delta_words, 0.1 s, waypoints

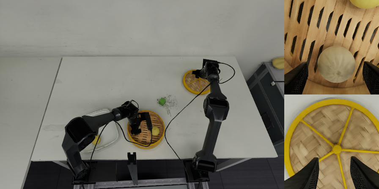R 407 891 714, 9 90 43, 98 -1 -18, 40. L -21 926 368, 11 99 0, 17 -1 -99, 72. Camera 987, 1 84 54, 100 -1 0

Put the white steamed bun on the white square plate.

R near 1 tipaway 0 open 1 L right 2 down 17 near 1 tipaway 1 cw 1 close 3
